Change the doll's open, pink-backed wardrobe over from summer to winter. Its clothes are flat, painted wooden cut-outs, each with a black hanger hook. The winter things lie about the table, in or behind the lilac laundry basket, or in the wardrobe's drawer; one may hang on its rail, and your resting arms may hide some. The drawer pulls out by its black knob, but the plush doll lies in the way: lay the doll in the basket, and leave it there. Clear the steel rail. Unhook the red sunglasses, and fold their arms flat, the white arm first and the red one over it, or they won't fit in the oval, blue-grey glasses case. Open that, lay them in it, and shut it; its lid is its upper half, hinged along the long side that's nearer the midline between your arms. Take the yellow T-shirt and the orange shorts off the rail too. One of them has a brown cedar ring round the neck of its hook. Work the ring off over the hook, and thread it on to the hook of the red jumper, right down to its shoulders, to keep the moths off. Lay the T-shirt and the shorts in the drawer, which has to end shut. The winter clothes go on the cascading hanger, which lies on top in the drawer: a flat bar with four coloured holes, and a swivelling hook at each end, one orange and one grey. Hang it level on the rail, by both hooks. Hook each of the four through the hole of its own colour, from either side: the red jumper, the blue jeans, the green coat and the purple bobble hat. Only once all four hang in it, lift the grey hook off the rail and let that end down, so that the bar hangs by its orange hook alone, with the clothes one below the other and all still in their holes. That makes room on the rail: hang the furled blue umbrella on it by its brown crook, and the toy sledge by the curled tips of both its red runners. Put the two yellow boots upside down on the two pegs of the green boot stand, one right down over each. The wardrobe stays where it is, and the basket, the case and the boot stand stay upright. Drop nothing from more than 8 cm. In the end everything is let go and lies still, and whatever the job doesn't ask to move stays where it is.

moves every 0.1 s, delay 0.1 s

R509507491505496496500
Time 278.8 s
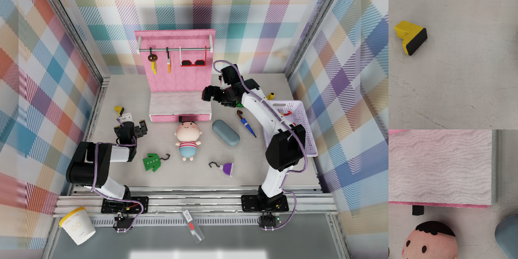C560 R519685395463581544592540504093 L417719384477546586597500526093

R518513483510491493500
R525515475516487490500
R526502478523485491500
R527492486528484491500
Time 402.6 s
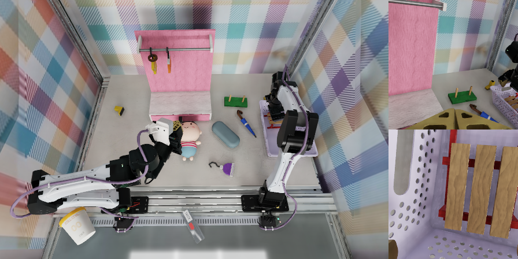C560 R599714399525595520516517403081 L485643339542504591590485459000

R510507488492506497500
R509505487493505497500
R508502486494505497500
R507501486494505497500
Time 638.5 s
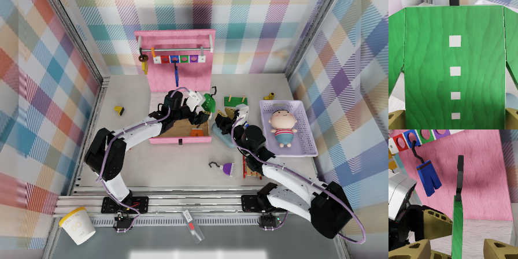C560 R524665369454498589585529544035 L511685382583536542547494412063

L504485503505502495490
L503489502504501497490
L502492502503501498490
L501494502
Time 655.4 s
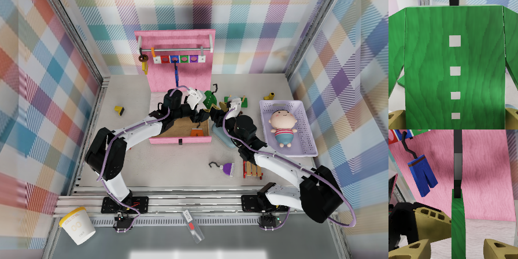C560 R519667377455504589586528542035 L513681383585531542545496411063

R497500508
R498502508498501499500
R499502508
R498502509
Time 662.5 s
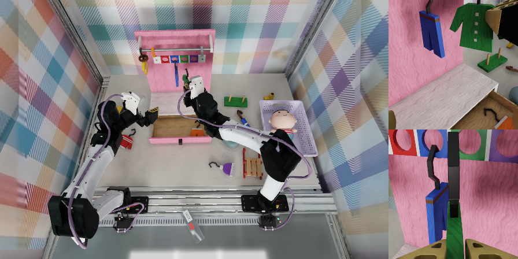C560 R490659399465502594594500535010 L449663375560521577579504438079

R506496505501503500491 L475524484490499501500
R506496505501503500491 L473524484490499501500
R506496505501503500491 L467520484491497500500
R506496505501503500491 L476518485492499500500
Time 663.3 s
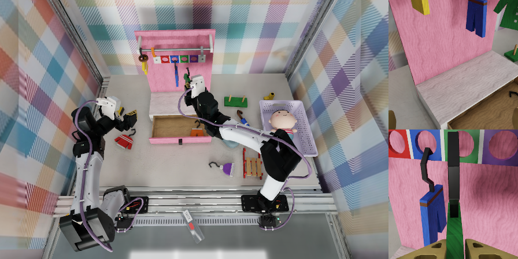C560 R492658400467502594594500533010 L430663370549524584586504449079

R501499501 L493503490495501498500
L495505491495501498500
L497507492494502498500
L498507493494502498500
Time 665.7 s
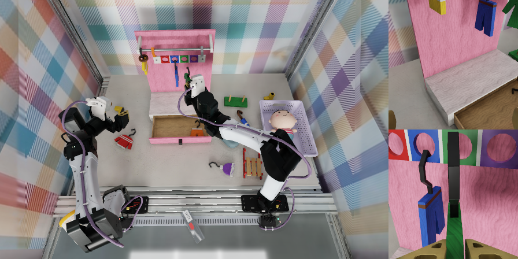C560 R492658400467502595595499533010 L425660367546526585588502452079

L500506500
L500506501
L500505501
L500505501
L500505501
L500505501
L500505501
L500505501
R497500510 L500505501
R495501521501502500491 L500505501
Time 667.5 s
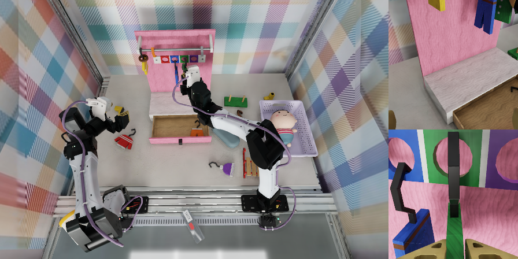C560 R488659415472499596596500528010 L425661367547527584587501451079

R496504510 L500503500
R497502509 L500502500
R497501506 L500502500
R497503504 L500502500
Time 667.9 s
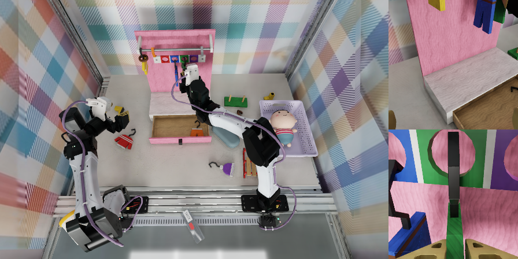C560 R488660418473499596596501527010 L424661367547527584587501451079

R496507502499500499491 L500502500
R497509499 L500502500
R498510497498499498491 L500502500
R500508495
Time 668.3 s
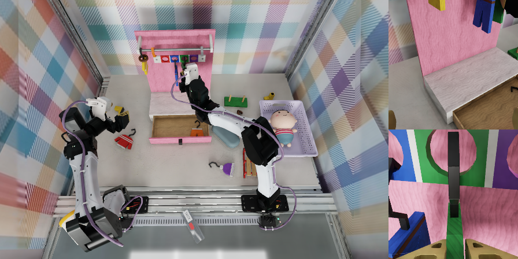C560 R487660419474499596596501526010 L424661367547527584587501451079

R499508495
R499508495
R499508495
R499508495
R499508495
R499508495
R499505496
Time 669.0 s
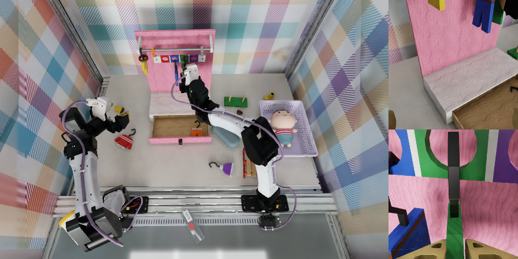C560 R487662419474500596596500526010 L425661367547527584587501451079

R500500497
R500497498
R500497498
R500497497
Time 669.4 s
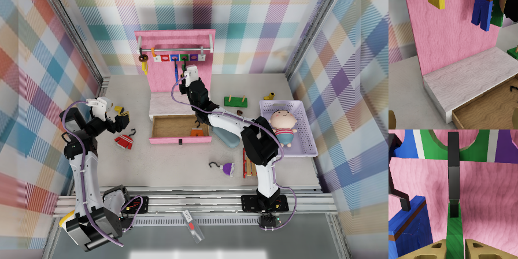C560 R487663418474501596596499526010 L425661367547527584587500451079

R500497497
R500497498
R500497498
R500497498
R500497498
R500497498
R501497498
R501497498
R501497498
R500497498
R500497498
R500498498
R501497499
R501498499
R501498499
R500498498
R500497499500500501514 L514507496499504504460
R499497499500500501507 L527514492497509509460
R500497499500500501505 L533517490496510511460
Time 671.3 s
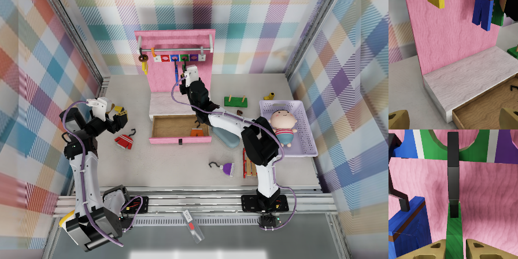C560 R488663418474501596596499526019 L427663366549529582585502448041

R500497499 L535519487496510514479
R500497499 L533520487497509516488
R500497499 L530519487497508515500
R501497495 L530521488497507516500
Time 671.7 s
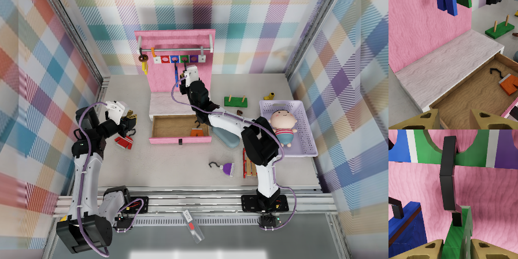C560 R488663418474501596596499526017 L439668363557537573577508436020

R502497492500499500500 L530522488496507516500
R502496490 L528520489497507516500
R504493480500498500500 L526520490497506516500
R506491471499497500500 L527521491497506517500
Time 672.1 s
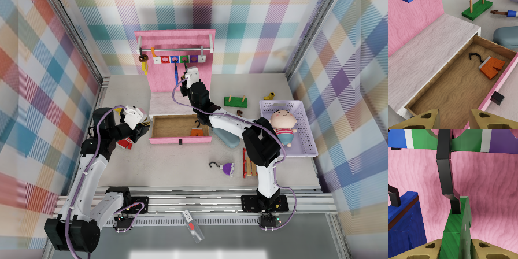C560 R489665416473503596596498527017 L452675358560549563564516425020

R507491467499496500500 L526520493497506516500
R515483470498494498500 L525518494497506516500
R523481475496492495500 L523515496499505515500
R530482477494490493500 L526511496500506515500
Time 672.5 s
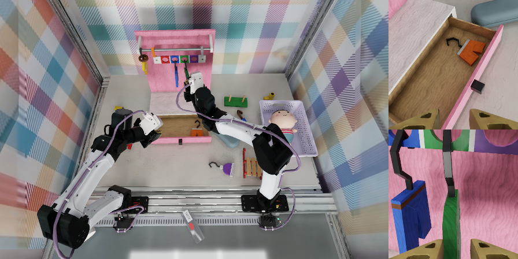C560 R493662406470505595595497530017 L462683354560561553553519418020

R522488485495491494500 L517501500502503511500
R524494487494491492500 L518498501503503510500
R523501485493489490500 L521498501503505510500
R528503481491488489500 L529502498502507512500
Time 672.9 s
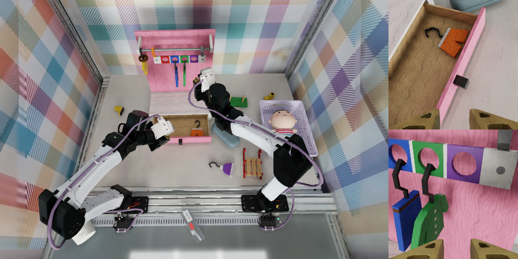C560 R502654401464509593593494536017 L470689351556569545543522413020

R522500485493490492500 L522500500502505509500
R522496482495491494500 L521500500502504510500
R522501479494491495500 L523500500502505510500
R528503476494491495500 L530502499502507512500
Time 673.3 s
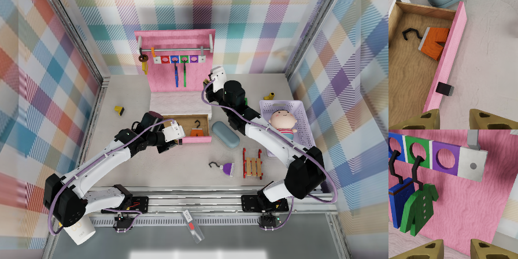C560 R513651395458516589589490544017 L479693348552577537531523408020

R522501481495493496500 L523501499502506509500
R521499480497493497500 L521502499502505510500
R522501478496493498500 L523502498501506510500
R529503474496494498500 L531504497501508511500
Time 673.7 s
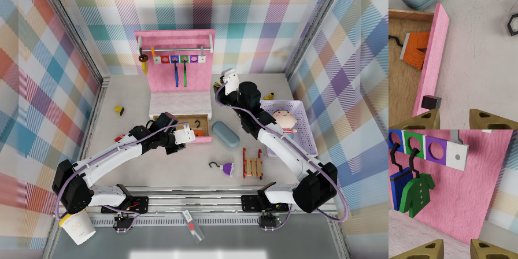C560 R522649388455519587588490547017 L487697346547583530520524405020

R522501480497495499500 L524503497501507509500
R520499479497494499500 L523504497501506510500
R521501478497494499500 L525504496501507511500
R528503475496494499500 L532506495500509512500
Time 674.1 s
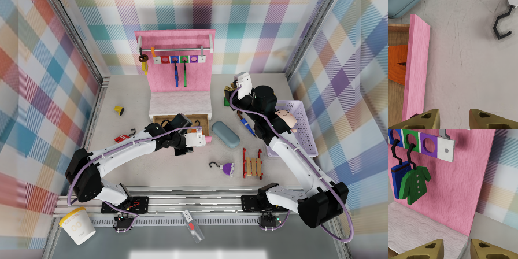C560 R532646381454519587587490549017 L496701344541588524509522403020

R520502479496494499500 L523505496501507510500
R519500478497493500500 L521507495500507511500
R520502477496492500500 L522507494500508512500
R527502474495493500500 L530509493500510513500
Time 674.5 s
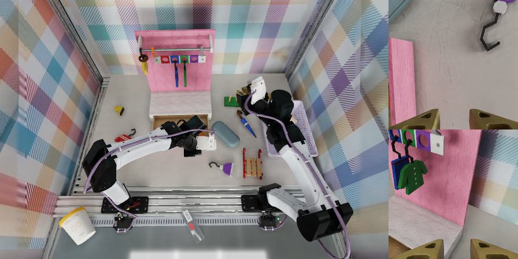C560 R542645375453520586586491550017 L505705342535592518498520402020

R517501478496493500500 L522508494500508511500
R514507476496490501500 L519510492500508512500
R515513475496489502500 L520510492499508513500
R522517473497490503500 L526512492499510514500
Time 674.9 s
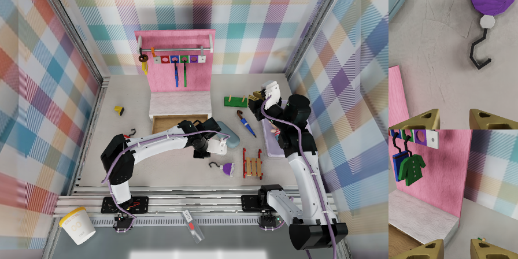C560 R550644369451520585586492551017 L512709340529595513488517402020

R513514476497489502500 L520511491500508513500
R504514479498487503500 L507515493499505512500
R500516482498487504500 L498515495499503511500
R502519484498488504500 L498515498500502510500
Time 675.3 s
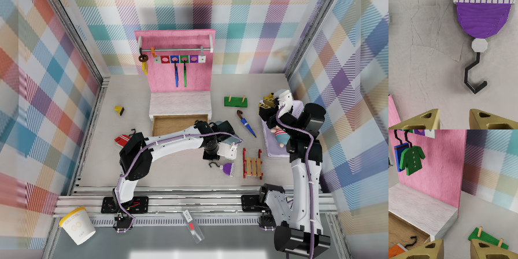C560 R558647362448520583584494554017 L520713338522597509479513403020

R501515485498490504500 L500514498500502509500
R500510487499490503500 L500511499501502508500
R499509489499491503500 L501508498501502507500
R499508490499492503500 L501507498501502506500
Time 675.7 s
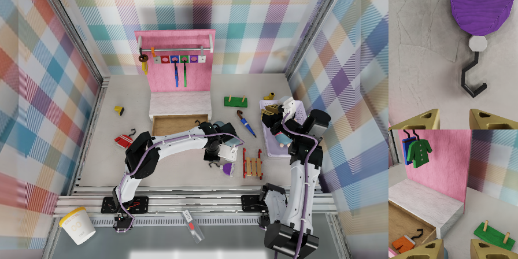C560 R560651359444519581582496558017 L520718338517598506478510403020

R499509491498493503500 L501506498501502506500
R499509491498494503500 L500507497501502507500
R500509492498494503500 L500507497501502507500
R499508493498494504500 L500506497501502506500
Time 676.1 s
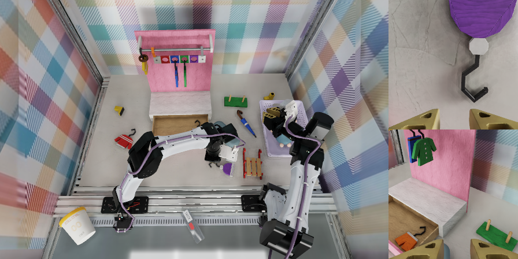C560 R562653357441518579580496560017 L521720338514599505477509403020

R498506495498495503500 L498504497501501505500
R497505496497496503500 L498501498501501505500
R497504497497496503500 L498500498501501505500
R497503498497497503500 L498500498502501505500
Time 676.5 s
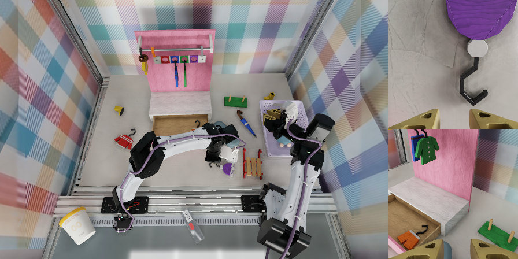C560 R562654356440517578579496561017 L521721338514599505476508403020

R498503498497497503500 L498501498502501504500
R498503498497497503500 L498502498502501504500
R498503498497497503500 L498502498501501505500
R498503498497497503500 L498502498501501504500
R499503499497497503500 L498501498501501504500
R499502499498498503500 L498501498502501504500
R499502499498498503500 L498502498501501504500
R499502499498498503500 L498501498501501504500
R499502499498498503500 L498501498501501504500
R499502499498498503500 L498501498502501504500
R499502499498498503500 L498501498502501504500
R499502499498498503500 L498501498501501504500
R499502499498498503500 L498501498501501504500
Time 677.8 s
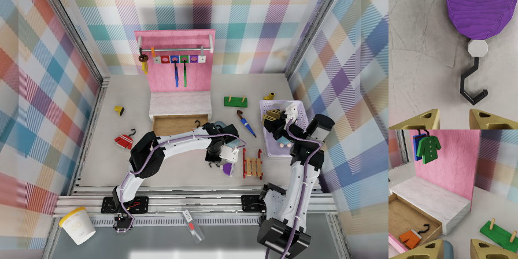C560 R561654356439517577578497562017 L521721338514599505476508403020

R499501499498498502500 L498501498502501504500
R499501500498498502500 L498501498501501504500
R499501500498498502500 L498501498501501504500
R499501499498498502500 L498501498501501504500
R499500499498498502500 L498501498502501504500
R499500499498498502500 L498501498501501504500
R499500499498498502500 L498501498501501504500
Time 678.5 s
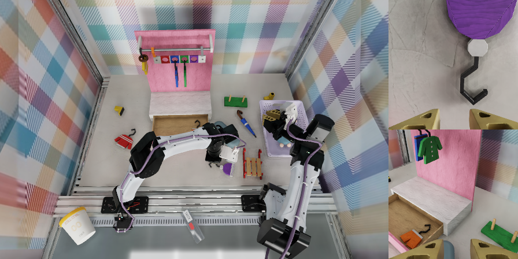C560 R561654356439517577578497563017 L521721338513599505476508403020

L499501499501501504500
L499501499501501504500
L499501499502501503500
L498511498500500504500
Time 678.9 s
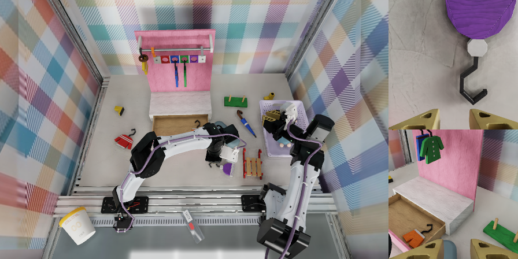C560 R561655355438517576577499564017 L521721338513599505476508403020

R500498501 L497519497498500505500
R501497501 L497524497497499505500
R501496500 L497525497497499505500
R500496500 L498522497497499505500
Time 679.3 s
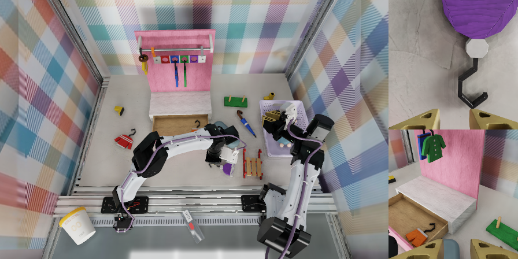C560 R561656355437518576577500564017 L520725337510599503476506403020

R500496500 L498520496497500504500
R500496500 L499518497497500504500
R500496500 L500515497498500503500
R500496500 L501514497498500503500
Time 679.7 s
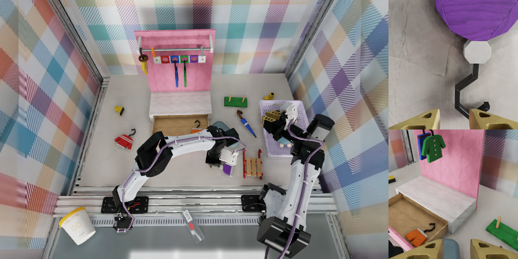C560 R561655355437517576577500564017 L520730337506600502475503403020

R500496500 L501513498498500503500
R500496500 L502513498
R500496500 L503509499
R500497500 L504505499
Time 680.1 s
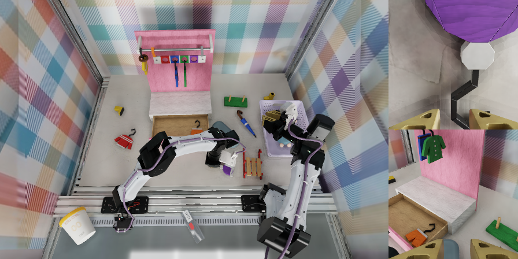C560 R561655355437517576577500564017 L519733337503600500475501403020

L504502500
L504502499
L504502499
L504502499
L503502499
L503502499
L503502499
L503502499
L503502499
L503502499
L503502500
L503502500
L503502500
L503501499
L503501499
L503501499
L503501500
L503501500
L503501500
L503501500
L503501500
L503501499
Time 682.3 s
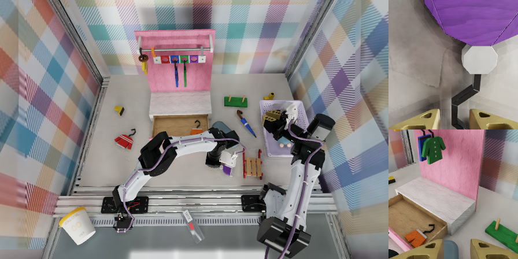C560 R561654355437517576577499564017 L519734337503600500475501403020

L502500499
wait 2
L500502499
L500504499499499501500
L500504499
L500503499
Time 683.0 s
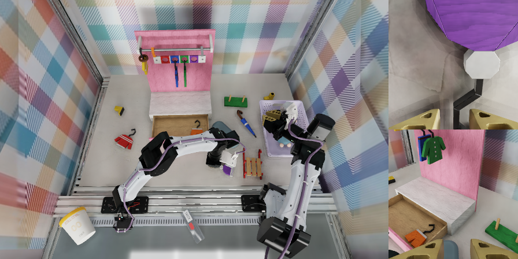C560 R561654355437517576577499564017 L520735337503600499475500403020

L499501499500500501481
L499500499500500501481
L499500499500500501495
hold
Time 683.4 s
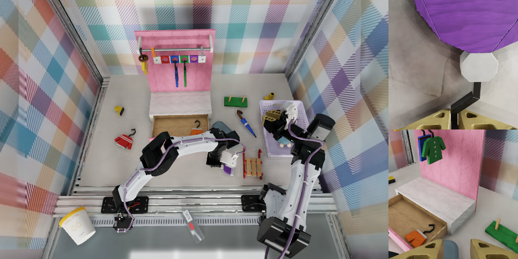C560 R561654355437517576577499564017 L520735337503600499475500403005

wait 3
L498499499
L498499499
L498500499
L498500499
L498500499
L498500499
L498500499
L498500499
L498500499
L498500499
L498500500
hold
hold
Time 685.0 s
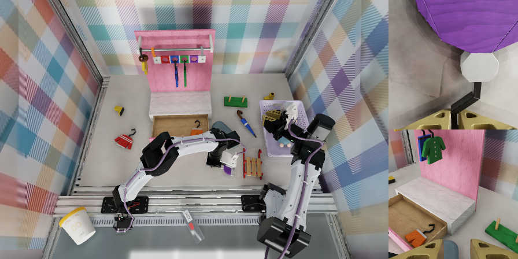C560 R561654355437517576577499564017 L520735336502600499475500403005

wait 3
L499485501
L499471501
R488507495498496499517 L493459503501499499496
R476513489496492498517 L486454504
R468519486493490498510 L479450504502499499496
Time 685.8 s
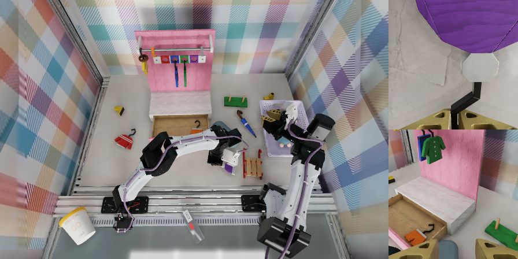C560 R559655355435518574575499566033 L520730336500600498475498403005

R466524483492489498500 L471450509504500497496
R468527483490490497500 L464454516506500494496
R469532483489490497500 L454464519507501494496
R478530488489493498500 L463477515505501496496
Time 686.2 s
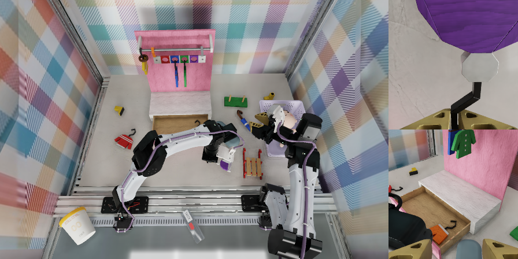C560 R548657350427522565566499575034 L512720338501600499477500403005

R479532488489494498500 L469482516506503495496
R477532488489493497500 L471484517507504494496
R470534484489490497500 L461482517508504494496
R478528488490494498500 L471480517508503493496
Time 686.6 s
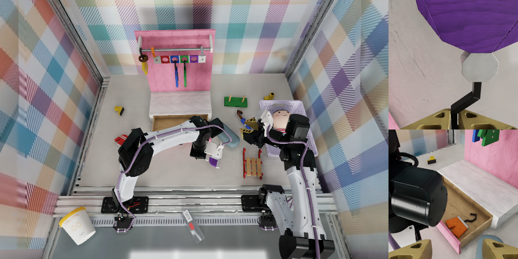C560 R539662346421528555557502582034 L500718341500600501477501403005

R478529488489495498500 L474474518512506493496
R475528488489494498500 L474472517514509494496
R470530485489491498500 L467472516515511495496
R468530487489491497500 L468467518517512497496
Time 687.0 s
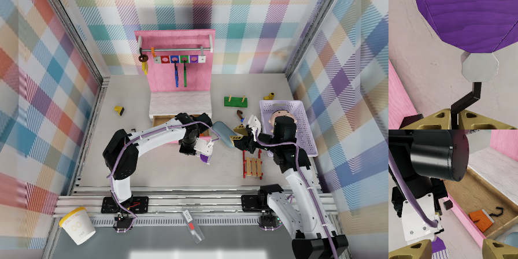C560 R530668340417535543548507588034 L490713344503600507473508404005

R467529490490491496500 L474465517520514497496
R471527494490492496500 L482470514518514498496
R472530498488492495500 L483470511519516500496
R471530500487491495500 L485468513521517501496
